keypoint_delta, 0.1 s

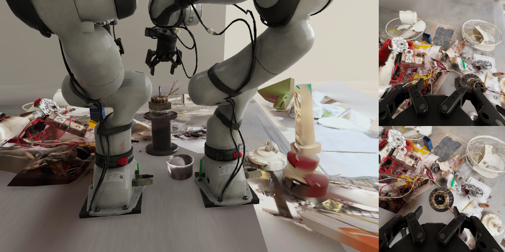R -115 90 1046, -20 93 32, 85 0 53, 89. L -349 44 1065, -5 87 49, 99 -3 16, 89. Camera 447, 0 29 96, 100 0 0

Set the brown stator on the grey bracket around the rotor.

done
